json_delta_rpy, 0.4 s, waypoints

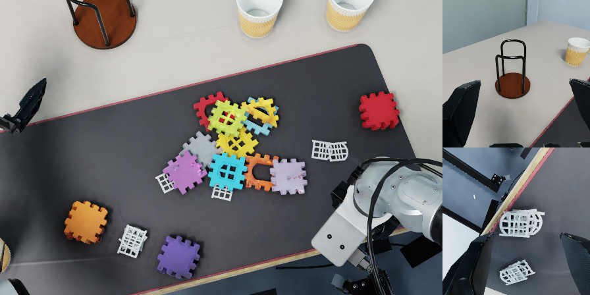R 216 -225 42, -2 -1 -100, 79 61 -2, 57. L 460 193 185, 77 -62 -15, -63 -78 0, 82. Camera 58 1 929, 32 -6 -95, -19 -98 0

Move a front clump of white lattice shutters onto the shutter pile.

{"right": {"position": {"x": -1.8, "y": -5.6, "z": -5.0}, "rotation": {"roll": 0.2, "pitch": 0.2, "yaw": -0.1}, "grip": 0.72}, "left": {"position": {"x": 0.0, "y": 0.1, "z": 0.1}}}
